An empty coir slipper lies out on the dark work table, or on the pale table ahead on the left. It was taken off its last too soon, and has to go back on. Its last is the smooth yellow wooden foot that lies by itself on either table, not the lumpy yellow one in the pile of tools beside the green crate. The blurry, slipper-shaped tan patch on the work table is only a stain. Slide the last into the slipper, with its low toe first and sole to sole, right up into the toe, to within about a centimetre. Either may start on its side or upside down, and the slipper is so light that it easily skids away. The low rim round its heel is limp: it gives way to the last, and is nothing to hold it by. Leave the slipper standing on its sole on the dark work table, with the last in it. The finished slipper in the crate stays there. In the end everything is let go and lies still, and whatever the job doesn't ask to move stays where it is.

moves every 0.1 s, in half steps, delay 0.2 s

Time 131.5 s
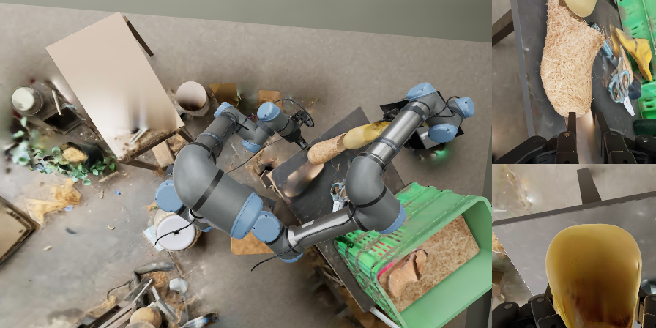C599 R694752262464592481541497409060 L603747241572553455521422442013

R491528496498500509490 L499524473494512508500
R493528496498500507490 L498524476496514507500
R493526498498500507490 L498520478495512505500
R490518494498500507490 L498520478495512505500
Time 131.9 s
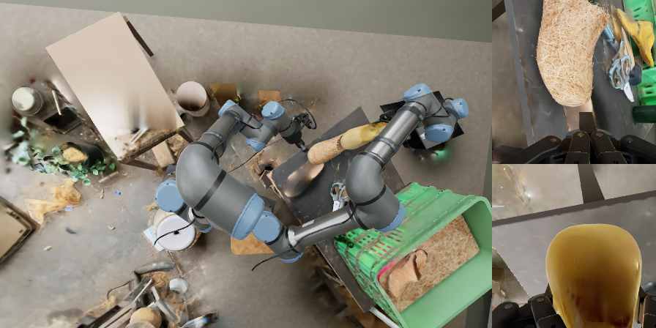C599 R692756261461590480541497409060 L602750237566554449521421443000

R486514494498500507490 L500522477494510508500
R481512491498500507490 L499522475494512508500
R481514491498500507490 L499522475494512508500
R481514491498500509490 L499522473496514507500
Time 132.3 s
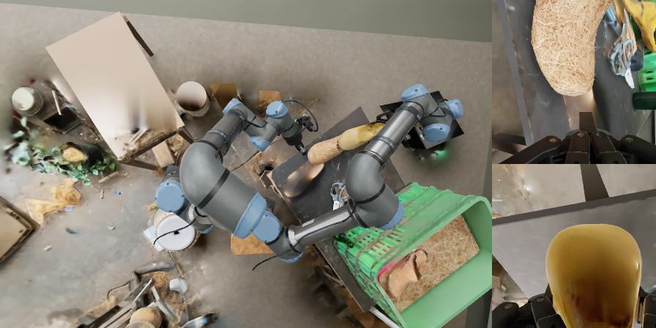C599 R690760260457588479541498409060 L602755232559555441520420444000

R484512494498500507490 L500522477496512507500
R483512492498500507490 L507518481495510505500
R483508492497500505490 L516518483495508505500
R479508491498500507490 L522516484495510505500
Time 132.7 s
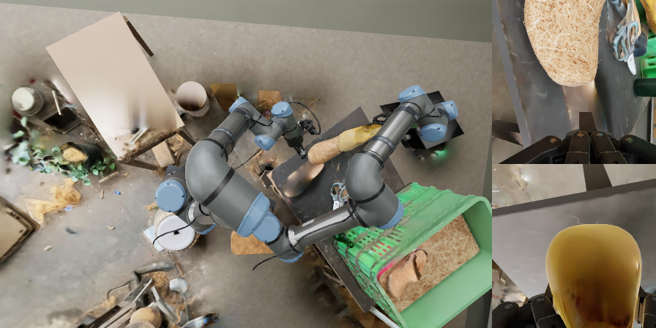C599 R687762259453585478541498409060 L602758228551556435519419445000

R479506491498500507490 L522518482495510505500
R479504493500500506490 L522516484495510505500
R481502493499500504490 L522518482495510505500
R481500493499500504490 L522518484495510505500
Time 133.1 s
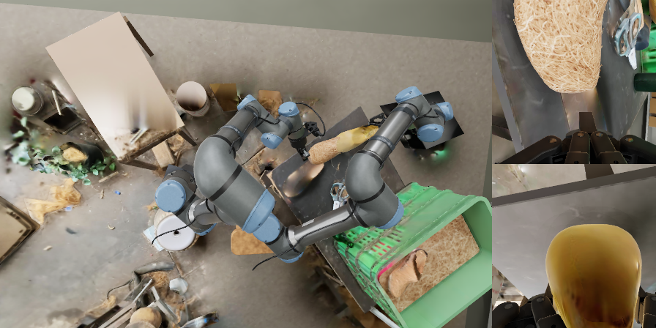C599 R684764257450583476541498409060 L605761225546556431519418446000

R484500494 L519516485497508505500
R477500492499500504490 L512510491
R473500491 L505504496
R468498488499500504490
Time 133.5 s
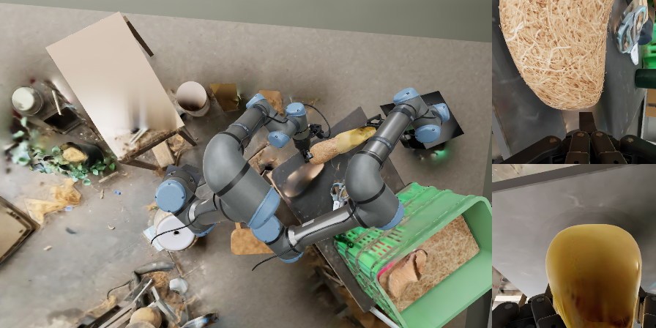C599 R681765256448582476541499409060 L609764222540555427518417447000

R470498489
R470498488
R470498489501500502490
R470498488499500504490
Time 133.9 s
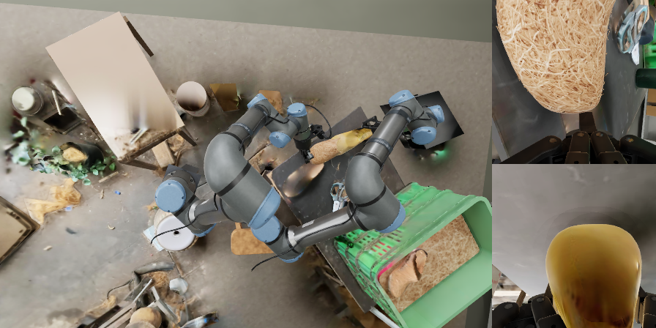C599 R676766254446580475541499409060 L610764221540556427518417447000

R470498489
R470498488
R470496489
R470496488
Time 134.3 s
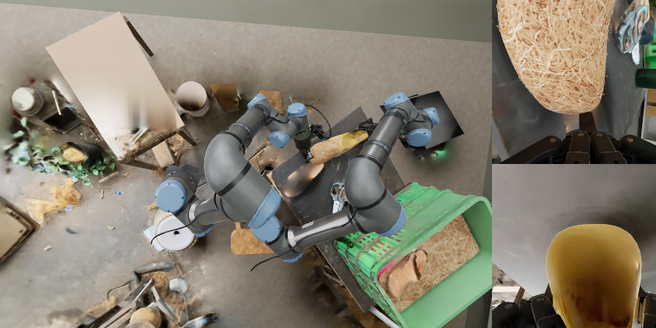C599 R671766251444579474541499409060 L610764221540556427519417447000

R470496489
R470496489
R475496490
R481496493
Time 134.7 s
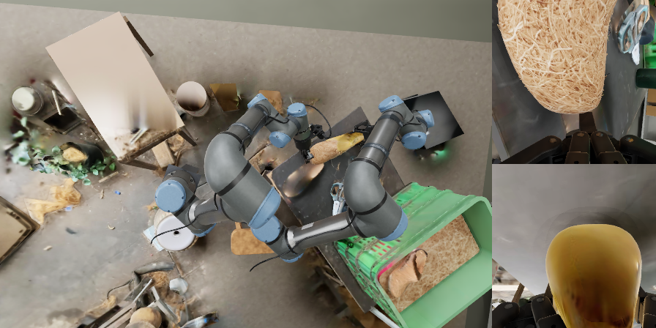C599 R665766249444579474541499409060 L610764221540556427519417447000

R484496494
R484496496
R482496495
R484496494
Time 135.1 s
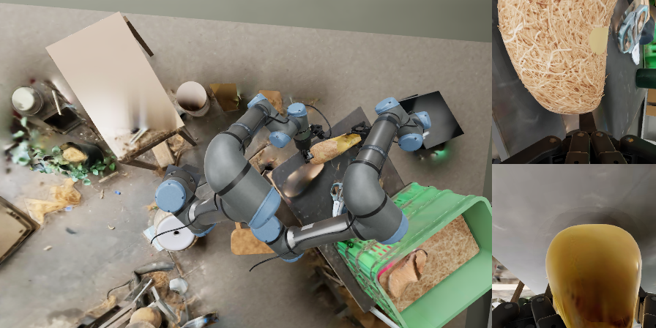C599 R662766247444579474541499409060 L610764221540556427519417447000

R484496494
R486496495
R487496497
R489498497
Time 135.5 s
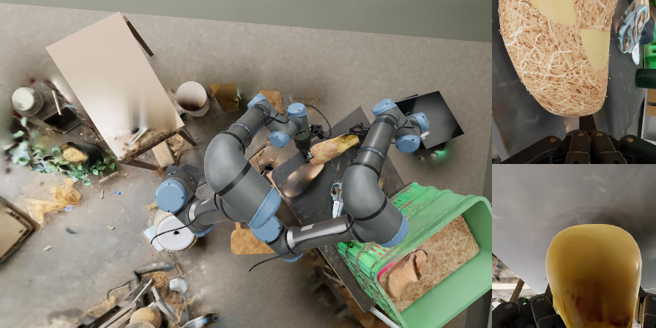C599 R659766246444579474541499409060 L610764221540556427519417447000

R489498497
R491496498
R491496498
R491496498
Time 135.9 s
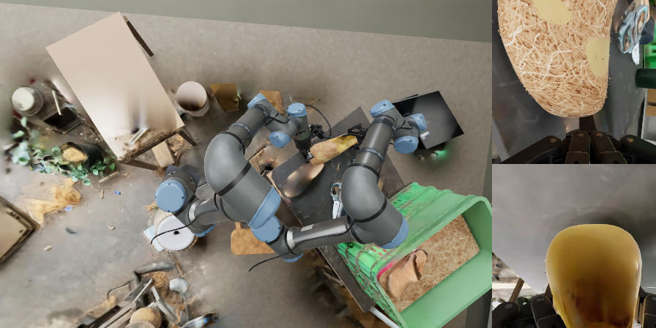C599 R657766245444579474541499409060 L610764221540556427519417447000

R491498498
R494496500
R494496500
R493496498
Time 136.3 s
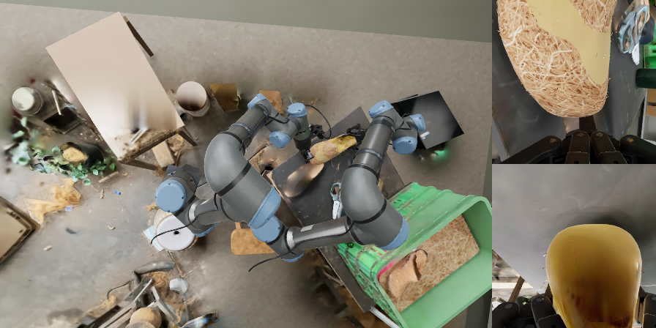C599 R656766245444579474541499409060 L610764221540556427519417447000

R493498498
R493498498
R494496500
R494496500
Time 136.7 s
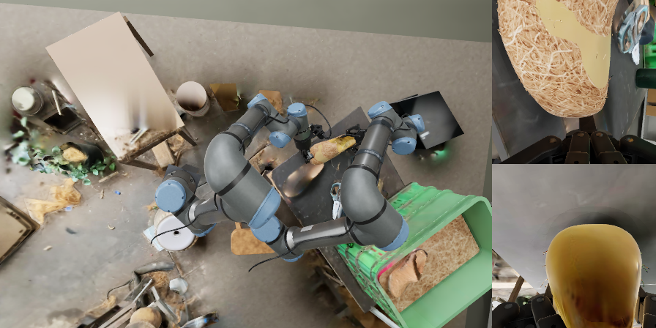C599 R655766244444579474541499409060 L610764221540556427519417447000

R494496500
R493498498
R494496500
R496496499
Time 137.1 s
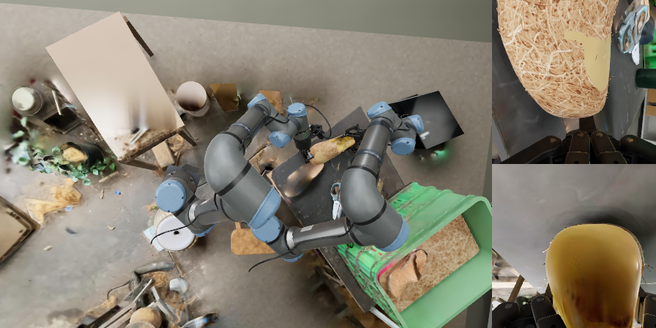C599 R654766244444579474541499409060 L610764221540556427519417447000

R498496501
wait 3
R498500501
R498502499
R496502499
R496502499
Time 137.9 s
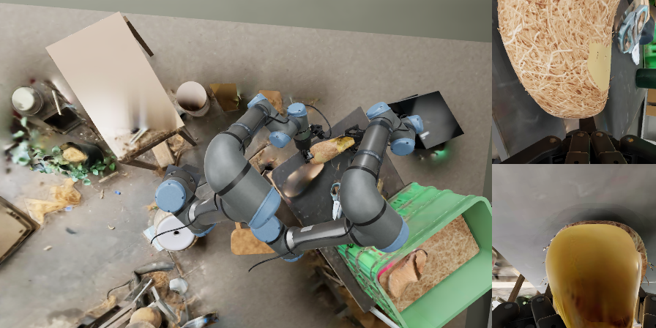C599 R653766244444579475541499409060 L610764221540556427519417447000

R496502499
R496502499
R496500499
R494498500
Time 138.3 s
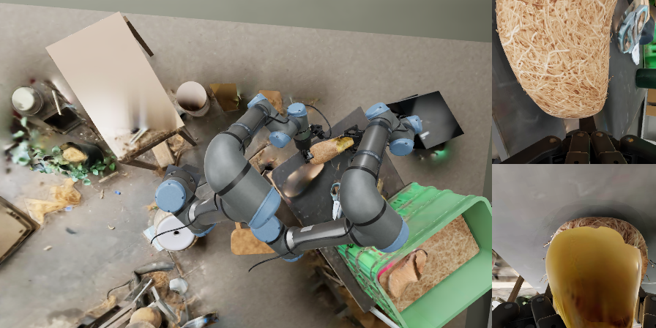C599 R653767243444579475541499409060 L610764221540556427519417447000

R493498498
R493500498
R493500498
R493500498
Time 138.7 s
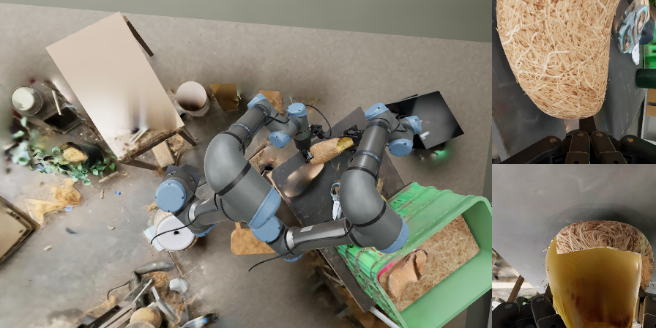C599 R652767243444579475541499409060 L610764221539556427519417447000

R500500500
hold
hold
hold
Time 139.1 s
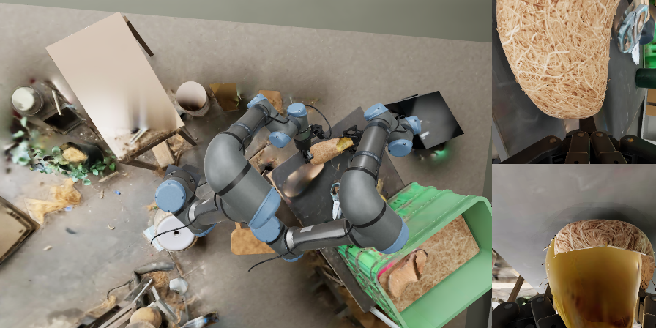C599 R652767243445579475541500409060 L610764221539556427519417447000

hold
R499500498500500500520
R500500500500500500520
R500500500500500500520
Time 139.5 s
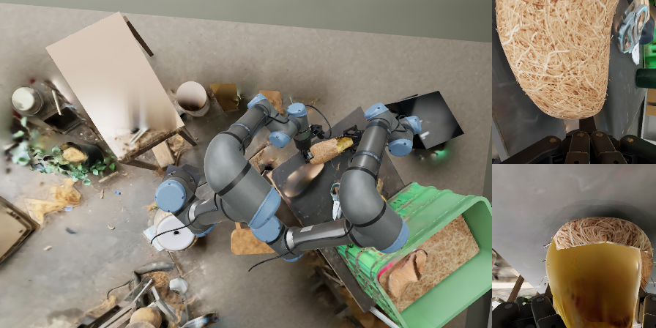C599 R652767243444579475541499409060 L610764221539556427519417447000

R500500500502500499514
hold
hold
hold
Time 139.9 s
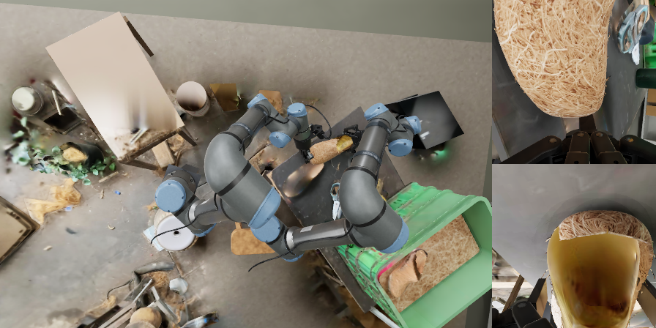C599 R652767243444579475541499409080 L610764221540556427519417447000

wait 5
R500474500505500486500 L487480512501494496500
R502450499512500474500 L475462523502488493500
R502430501515500465500 L465446532504484491500
R503430503515500465500 L467446532504484491500
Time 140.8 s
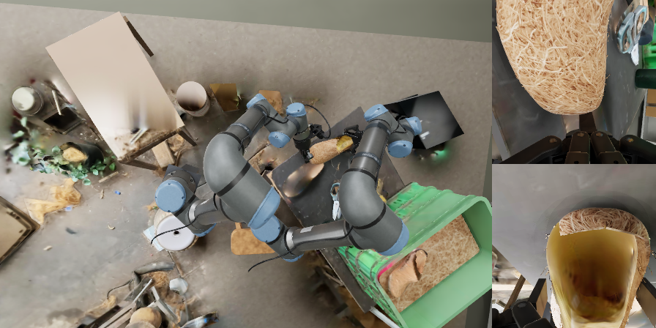C599 R652766243446580476541500409080 L609764222540555427519417447000

R501430504515500465500 L467446532503484489500
R501430502515500465500 L467446532503484489500
R501430502515500465500 L467446532504486491500
R502430501515500465500 L467444532506486490500
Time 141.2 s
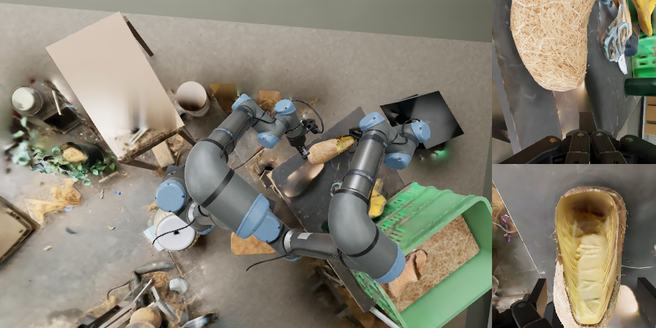C599 R652751243468594486541500409080 L602753228552554434519417448000

R502430501515500465500 L467444532506484490500
R502430501515500465500 L467446530505484488500
R501456502508500477500 L479466520502490493500
R501482502504500491500 L492484508
